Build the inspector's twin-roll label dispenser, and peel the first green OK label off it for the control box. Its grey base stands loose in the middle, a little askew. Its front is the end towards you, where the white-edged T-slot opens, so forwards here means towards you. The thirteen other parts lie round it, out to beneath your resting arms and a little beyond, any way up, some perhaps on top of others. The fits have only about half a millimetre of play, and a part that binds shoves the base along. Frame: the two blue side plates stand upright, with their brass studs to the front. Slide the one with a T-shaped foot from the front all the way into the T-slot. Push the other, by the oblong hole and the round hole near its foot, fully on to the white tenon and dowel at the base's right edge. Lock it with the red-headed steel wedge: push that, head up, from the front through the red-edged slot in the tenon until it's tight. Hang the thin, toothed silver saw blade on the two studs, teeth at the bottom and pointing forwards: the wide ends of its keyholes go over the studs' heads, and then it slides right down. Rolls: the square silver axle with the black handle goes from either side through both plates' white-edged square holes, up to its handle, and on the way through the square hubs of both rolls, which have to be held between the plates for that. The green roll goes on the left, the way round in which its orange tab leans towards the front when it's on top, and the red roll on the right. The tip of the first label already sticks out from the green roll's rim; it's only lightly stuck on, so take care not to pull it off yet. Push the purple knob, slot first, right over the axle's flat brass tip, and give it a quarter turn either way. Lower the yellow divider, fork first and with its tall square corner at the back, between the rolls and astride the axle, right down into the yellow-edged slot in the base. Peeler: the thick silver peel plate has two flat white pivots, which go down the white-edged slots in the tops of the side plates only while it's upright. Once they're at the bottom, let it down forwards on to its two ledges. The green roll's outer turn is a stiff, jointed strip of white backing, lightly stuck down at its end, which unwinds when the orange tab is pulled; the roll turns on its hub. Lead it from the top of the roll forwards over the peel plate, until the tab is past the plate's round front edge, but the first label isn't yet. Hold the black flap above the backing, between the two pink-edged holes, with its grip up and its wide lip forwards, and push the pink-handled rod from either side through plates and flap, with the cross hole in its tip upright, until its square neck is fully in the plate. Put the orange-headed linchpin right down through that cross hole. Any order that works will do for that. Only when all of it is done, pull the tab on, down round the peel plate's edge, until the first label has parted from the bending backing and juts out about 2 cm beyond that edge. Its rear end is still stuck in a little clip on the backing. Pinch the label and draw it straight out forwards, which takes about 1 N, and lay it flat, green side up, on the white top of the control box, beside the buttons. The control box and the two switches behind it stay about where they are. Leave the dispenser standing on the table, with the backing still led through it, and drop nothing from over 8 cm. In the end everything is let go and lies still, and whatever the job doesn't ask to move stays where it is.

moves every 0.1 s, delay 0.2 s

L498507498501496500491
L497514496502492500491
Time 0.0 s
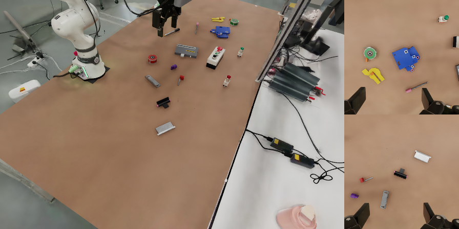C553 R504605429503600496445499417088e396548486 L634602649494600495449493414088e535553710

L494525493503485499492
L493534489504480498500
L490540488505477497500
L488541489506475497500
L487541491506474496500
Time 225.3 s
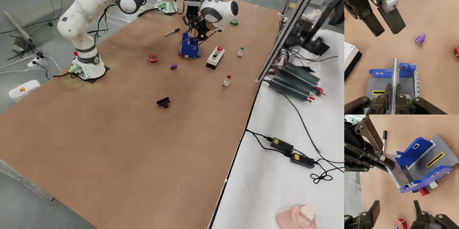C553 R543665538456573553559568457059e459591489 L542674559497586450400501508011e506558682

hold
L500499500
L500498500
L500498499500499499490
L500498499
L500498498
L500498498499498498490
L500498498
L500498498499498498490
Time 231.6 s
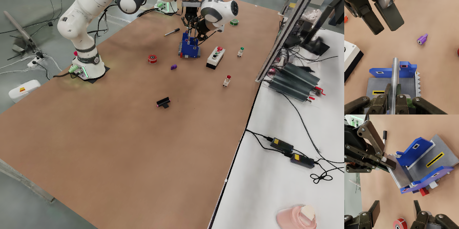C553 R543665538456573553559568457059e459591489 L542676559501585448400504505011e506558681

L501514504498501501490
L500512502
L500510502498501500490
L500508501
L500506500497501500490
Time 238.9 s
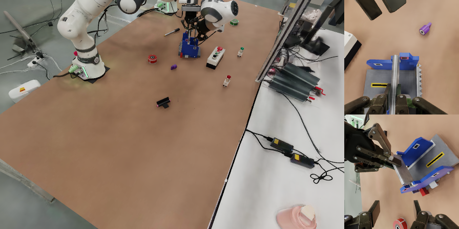C553 R543665538456573553559568457059e459591489 L542681561502590456400504504011e502560679

L500502500
L500502500
L500502500
L500502500
L500502500
L500502500
L500502500
L500502500500500497490
L499501500499500494490
L498501501499500488490
L497501501499500482490
L496501501498500479490
L497501501498500479490
L498501501498500482490
L498501501499500486490
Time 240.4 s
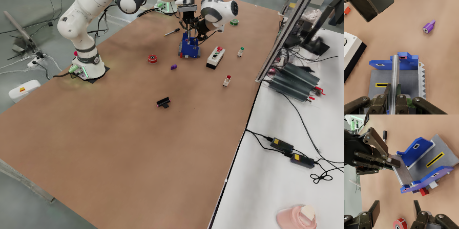C553 R543665538456573553559568457059e459591489 L541682561516588455402520504011e496561678

L499501501499500490490
L500501501499500494490
L500501501499501496490
L501501501499501497490
L501501501499501497490
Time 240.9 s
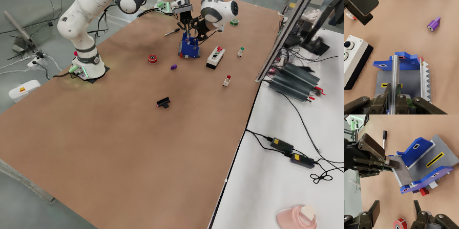C553 R543665538456573553559568457059e459591489 L540682561525586455404529503011e487564678

L501501501499501497490
L501501501499501497526
L501501501499501497526
L501501501499501497526
L501499500499501497514
L501496499
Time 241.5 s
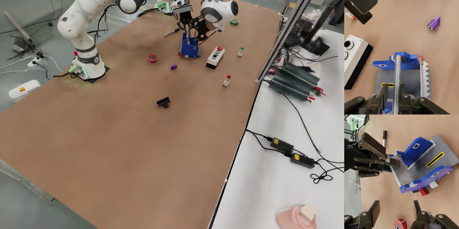C553 R543665538456573553559568457059e459591489 L540683562525586456405530504035e487564677

L501494499
L500494500
L500494501
L499495501
L499496502
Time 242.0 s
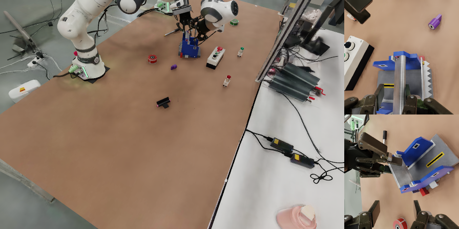C553 R543665538456573553559568457059e459591489 L541683561527585454406533504036e486565677

L499496502
L498497502
L495496501
L492495501
L490497501
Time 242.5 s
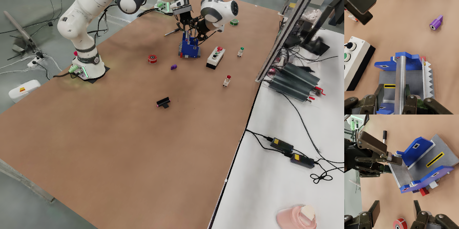C553 R543665538456573553559568457059e459591489 L541682561528584454406533504036e486565677

L489500502
L489504503
L491506503
L493507503
L494509502
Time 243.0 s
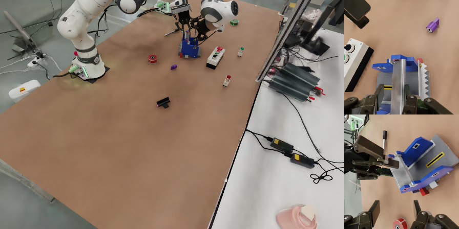C553 R543665538456573553559568457059e459591489 L538682561527584454406533504036e485565678

L494509501
L494510501
L494509500
L495509499
L496507498
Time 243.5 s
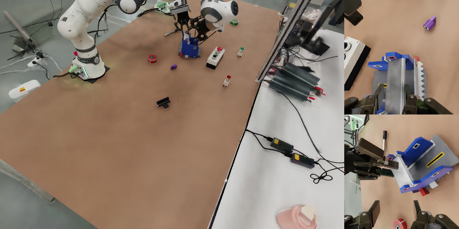C553 R543665538456573553559568457059e459591489 L536683562526585454405532505036e485565678

L498506498
L499505498
L499505498
L499505498
L499505498
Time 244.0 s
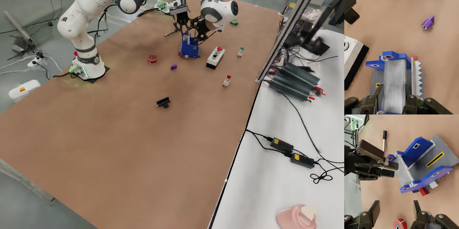C553 R543665538456573553559568457059e459591489 L536684562526585454405532505036e485565678

L500505498
L501505498
L502504498
L503503498
L503502498
L501501498
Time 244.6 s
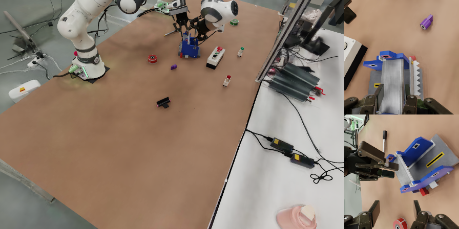C553 R543665538456573553559568457059e459591489 L535685562526585454405532505036e485565677

L500500497
L499500497
L499499497
L500499497
L500499498
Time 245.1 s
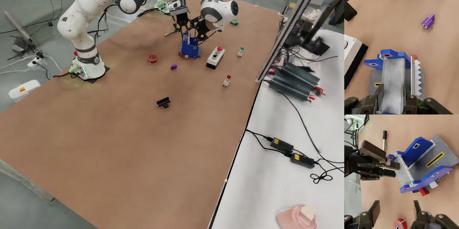C553 R543665538456573553559568457059e459591489 L536685562527585454405532504036e484566677

hold
hold
hold
hold
R500487500 L500488502501500500540
R500475500 L500475503501500500540
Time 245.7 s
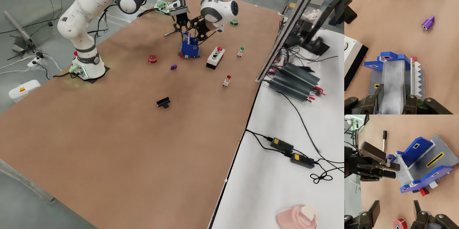C553 R543665538456573553559568457059e459591489 L536685561527585454405532504036e483566677

R500453500 L499460504501500500540
R500437499 L496451507501500501537
R499424500 L501449518502499504525
R498417500501501498500 L508452529504497507512
R495426505502500495500 L518471540505496510500
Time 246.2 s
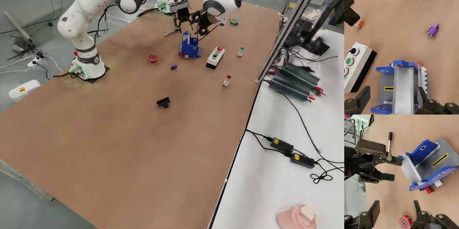C553 R543650538455573552559568456059e459590489 L538672559530583453406535503087e481563682

R492437510503500492500 L523492548506495512500
R488446514503500491500 L525509551507495513500
R487461513503500494500 L515514543506497511500
R483472516504500491500 L513515540506498511500e544480522
R480481520505499488500 L514516539506498511500e545481521
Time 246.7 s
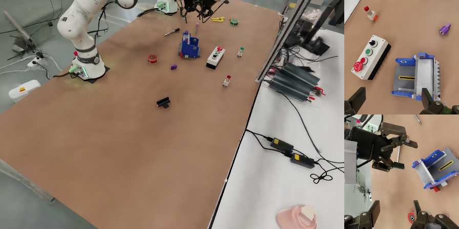C553 R542625540462577551566561457059e453582490 L551664571528587459404529496088e486557691

R475485523505498485500 L518517542506497512500
R474488518505498488500 L514514535505497511500
R470492517504498487500 L515514535505497512500
R470496516504498485500 L516515536505497512500
R470500518505498483500 L520517539506497512500
